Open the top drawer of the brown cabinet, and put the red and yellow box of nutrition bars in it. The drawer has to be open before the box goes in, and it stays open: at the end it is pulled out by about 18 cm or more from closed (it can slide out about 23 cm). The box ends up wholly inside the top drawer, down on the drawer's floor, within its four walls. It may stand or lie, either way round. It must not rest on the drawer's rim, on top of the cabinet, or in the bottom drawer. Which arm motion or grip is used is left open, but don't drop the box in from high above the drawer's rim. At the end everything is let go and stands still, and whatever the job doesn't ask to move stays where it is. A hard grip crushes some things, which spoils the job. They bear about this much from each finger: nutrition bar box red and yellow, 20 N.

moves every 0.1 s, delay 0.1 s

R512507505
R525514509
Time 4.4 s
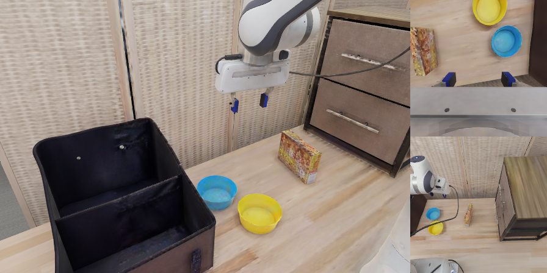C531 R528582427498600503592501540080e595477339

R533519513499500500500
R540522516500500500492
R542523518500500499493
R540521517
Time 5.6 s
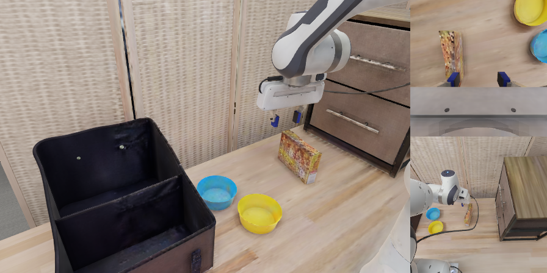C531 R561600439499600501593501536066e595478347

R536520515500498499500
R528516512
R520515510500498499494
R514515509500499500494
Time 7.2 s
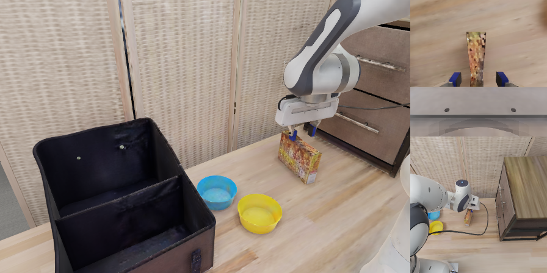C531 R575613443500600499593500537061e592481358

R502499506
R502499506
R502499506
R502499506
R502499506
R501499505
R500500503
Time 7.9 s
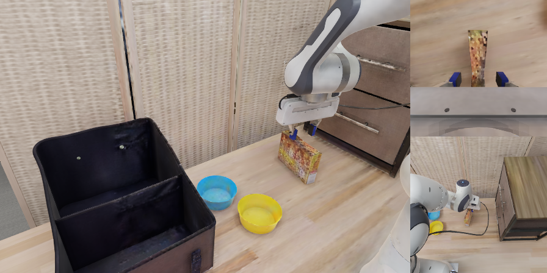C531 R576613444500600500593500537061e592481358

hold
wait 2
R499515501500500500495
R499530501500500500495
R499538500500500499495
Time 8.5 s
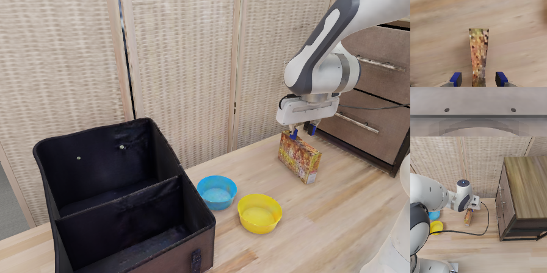C531 R576615445499600501593501537057e591482361

R499541499500500499495
R498533498499499499495
R497524499500499500495
R497513501500500500495
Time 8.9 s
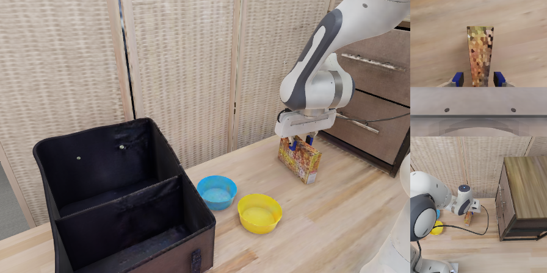C531 R576626444500600500593500537051e587485368

R497505502500500500495
R498500501500500500495
R497498501500500501495
R498498500500500501495
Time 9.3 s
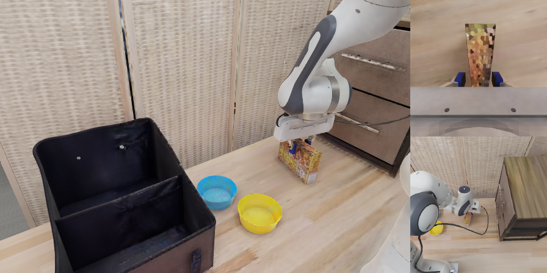C531 R576628445500600500593500537045e586486370

R498499499500500501495
R498499499500500500495
R497499499500500500495
R497499499500500500495
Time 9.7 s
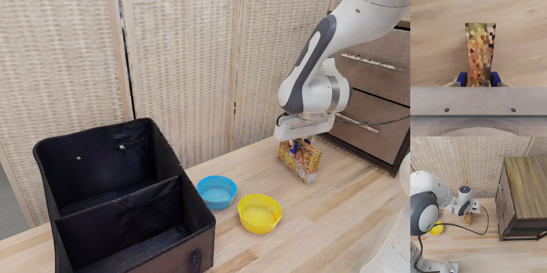C531 R576627445500600500593500537038e586486370

R497499499500500500495
R497499499500500500495
R497499499500500500495
R498499499500500500495
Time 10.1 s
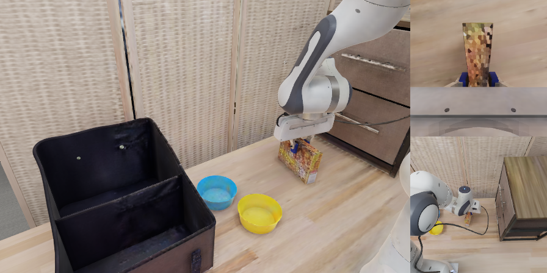C531 R576627445500600500593500537032e586486370

R498499499500500500495
R500499499500500500495
hold
hold
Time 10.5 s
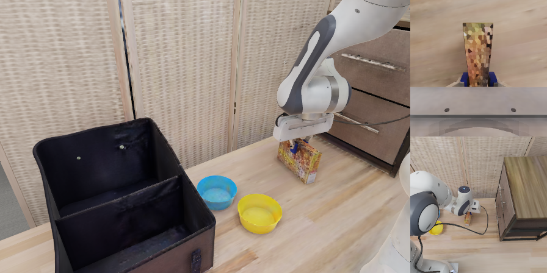C531 R575628445500600500593500538029e586486370

R501499499500500500508
R496489497
R492478494
R480475486
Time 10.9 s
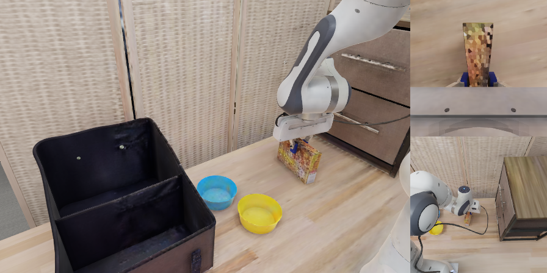C531 R575627445500600501593500538029e586485369

R469474477
R472479475
R469485469
R469490466
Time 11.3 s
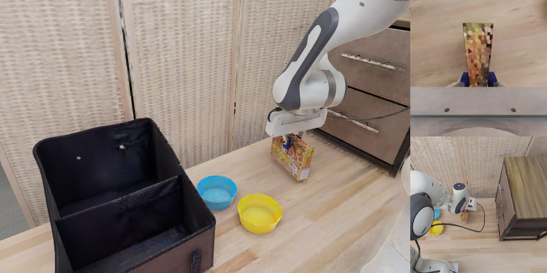C531 R566622443499600502592500538029e586484365

R469493465
R476494470
R481498474
R486502478
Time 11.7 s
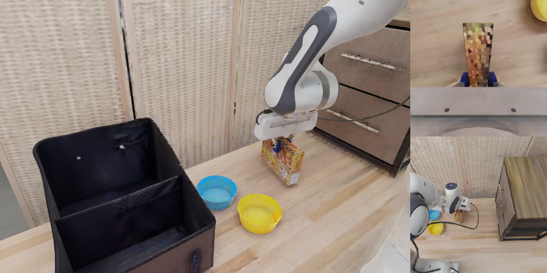C531 R557622436499600501592501539029e585483362

R488504480
R488505482
R489505485
R491505488
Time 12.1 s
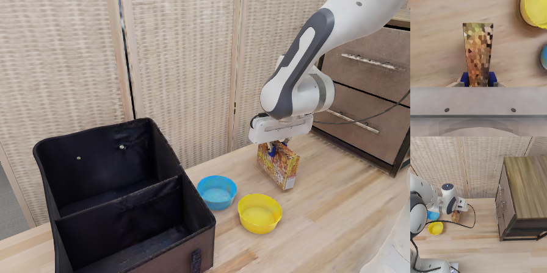C531 R553623432499600500592501539029e584483361

R495507491
R498509493
R499511494
R499511494
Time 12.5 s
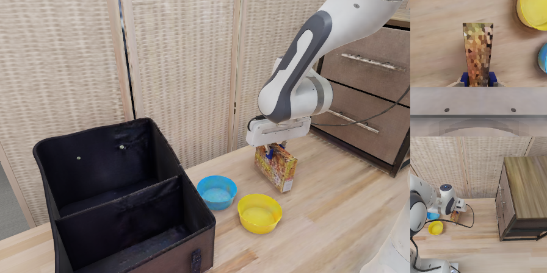C531 R552625431500600500592500539029e583483362

R499510494
R499507495
R499504495
R499502495500502500537
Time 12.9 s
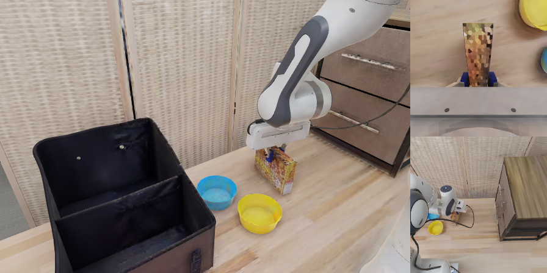C531 R552627431500600500592500539029e582484364

R498501495500502500537
R498501495500502500523
R498501495500502500505
R498501495
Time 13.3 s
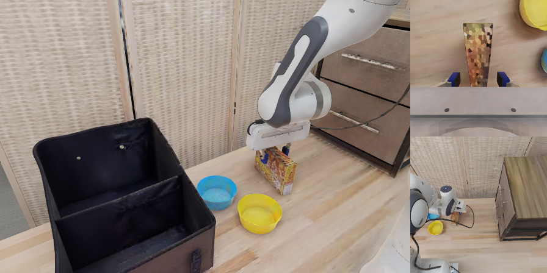C531 R552627431500600500592500539065e582484364

R498501495
R499501496
R499501496
R500500498
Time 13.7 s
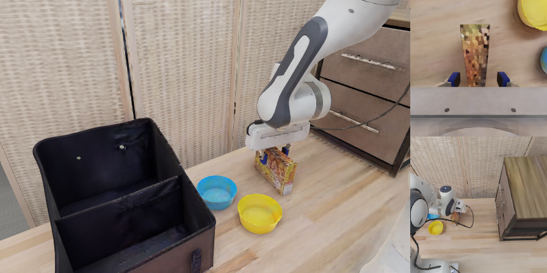C531 R552627430500600500593500538065e581484364

R501500499
hold
hold
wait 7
R501476500
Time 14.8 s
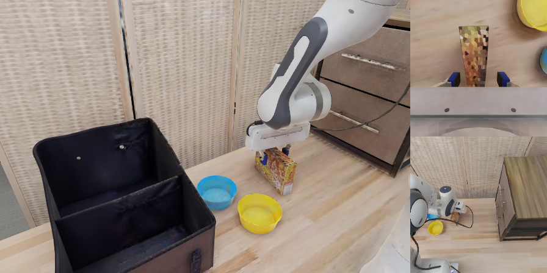C531 R552627430500600500593500537065e582483362

R501453500
R508437503502499496500
R516429504504498492500
R529434509507498485500
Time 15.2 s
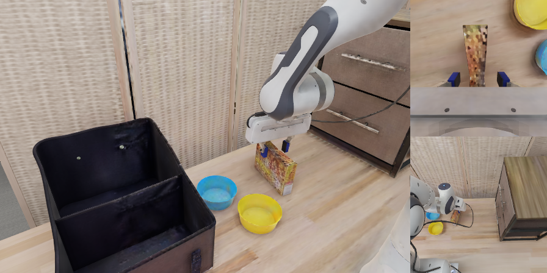C531 R552616432502600503592497538065e587481356

R539443512509498480500
R547452515510498477500
R550457519511498475500
R551459522512498474495
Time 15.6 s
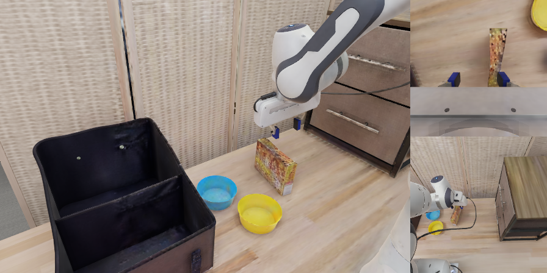C531 R563602435520597513589477540065e595478345

R550458524513498473495
R550457524513498472494
R550455525514498472500
R550454525514498472500
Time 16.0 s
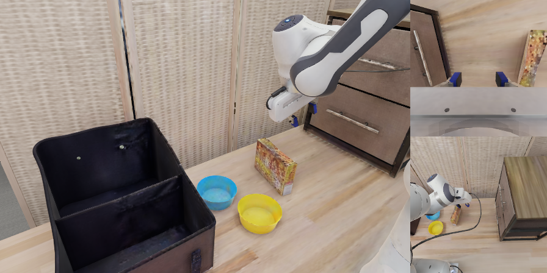C531 R576592441542587525579452538059e598477341

R550454526514498472500
R549453526514498472494
R549453526515498473494
R549453526515498473494
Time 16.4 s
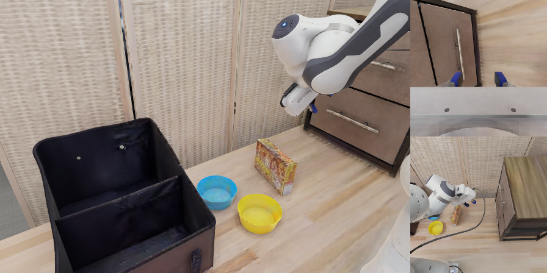C531 R589582448560571537562429533054e599477338

R549452525515498473500
R548452525515498472495
R547451525515498472500
R545454525515498474500
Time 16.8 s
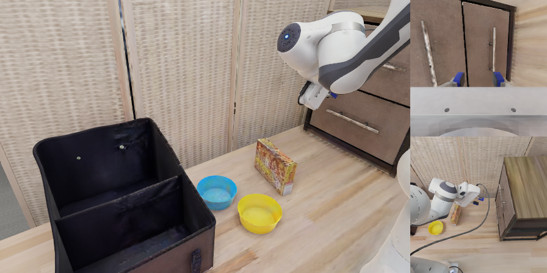C531 R602571454574548548542412524048e599477337

R543457525514498476500
R533467521511499482500
R532474521508500485500
R531480522507500487500
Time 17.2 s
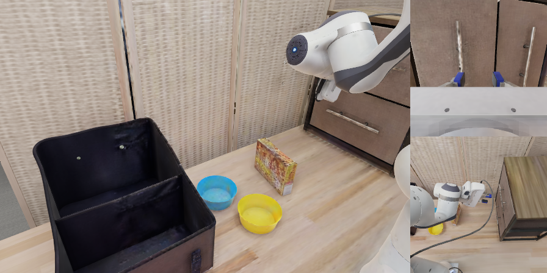C531 R612563459579530553525405516048e599477337

R532483523506500488500
R530488524505501491500
R526491522504501493500
R521493521503501494500
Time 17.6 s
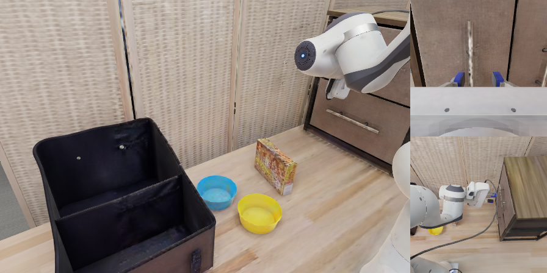C531 R620561462581523554519403512048e599477339

R518494520503500495500
R516494519503500496500
R515494518502500497500
R514494517502500497500
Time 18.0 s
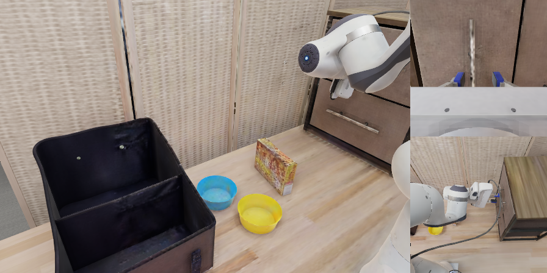C531 R623561465582520554517402511048e599477342

R514494517502499497500
R513495516502499497500
R511495515
R508495513
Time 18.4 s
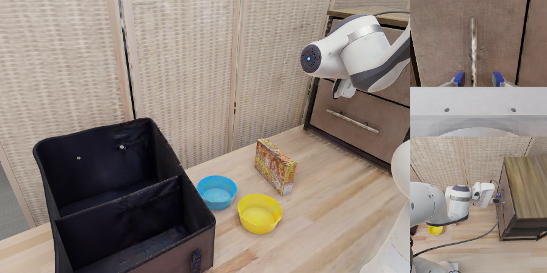C531 R626561466582519554516402511048e599477343

R506495512
R506494512
R506494512
R506494512
R506494512
R506494511
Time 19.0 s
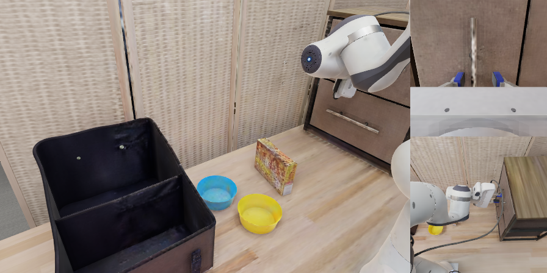C531 R626561467582519554515402511048e599477344

R505496510
R503498507
R500499505
R500499503
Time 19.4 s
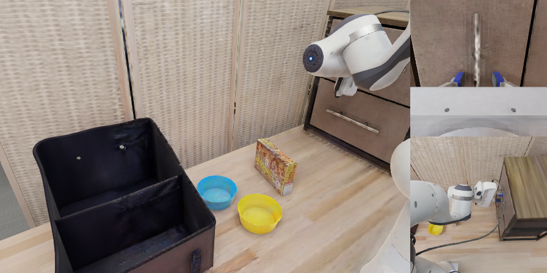C531 R627560468582518554515402510048e598477345

R500498503
R500498503
R500498503
R500498503
R500498503
R500498503
R500498502
hold
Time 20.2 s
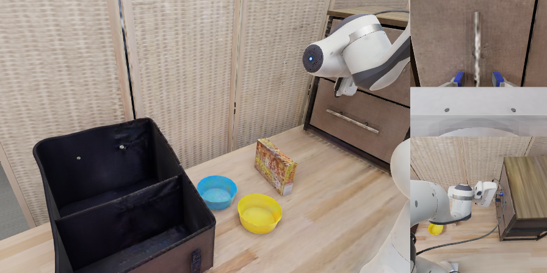C531 R627560469582517555514402510048e598478345

hold
hold
hold
R499500500500500500460
R500500500500500500460
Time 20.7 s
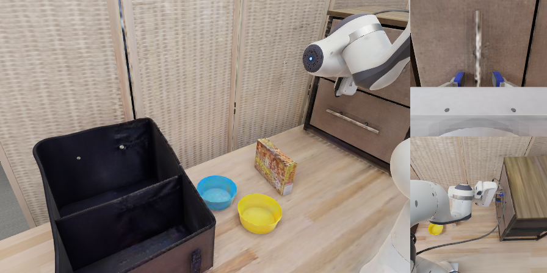C531 R627560469582517555514401510034e598478345

R500500500500500500467
R500500500500500500486
R500502499499500500491
R500502499499500500491
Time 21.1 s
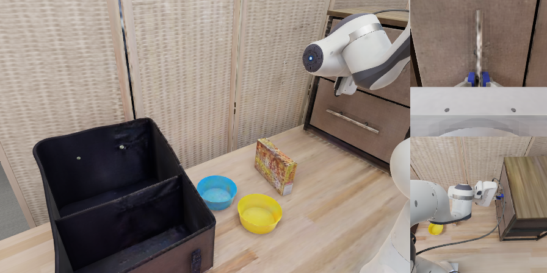C531 R627559469582517555514401509009e598477345

R500502499499500500491
R494502495
R488502492
R476501483
R463501475
R462501474
R455501469
R451501467
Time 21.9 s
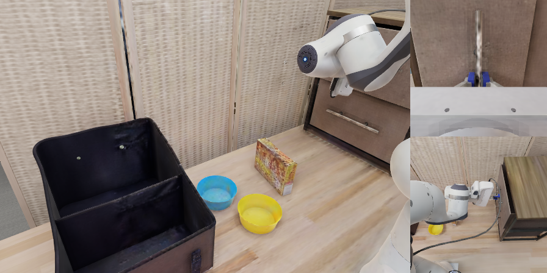C531 R621559465582517554514401508009e598477343

R449501466
R447501464
R446501463
R448501463
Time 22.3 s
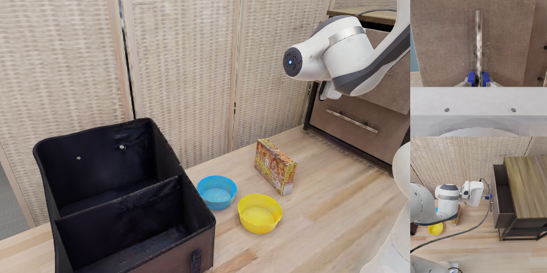C531 R610559458582517554514401508009e597477339

R448501463
R448501463
R450501464
R453501466
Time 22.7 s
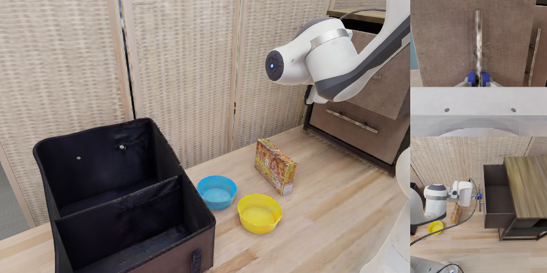C531 R597559450583517554514401508009e596477335

R458501469
R463501472
R469501476
R477501481
